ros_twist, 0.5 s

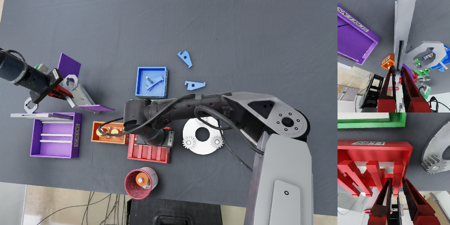R 275 -63 69, -27 1 -96, -7 -100 1, 20. L 424 226 156, -20 -18 -96, 65 -76 1, 12. Camera 297 -210 676, 13 19 -97, 1 -98 -19

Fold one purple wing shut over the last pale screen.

right_twist: {linear: {x: 0.095, y: 0.014, z: 0.147}, angular: {x: 0.07, y: 0.16, z: -0.10}}
right_gripper: {position: 0.000}
left_twist: {linear: {x: -0.128, y: -0.091, z: 0.176}, angular: {x: -0.01, y: 0.04, z: -0.27}}
left_gripper: {position: 0.000}
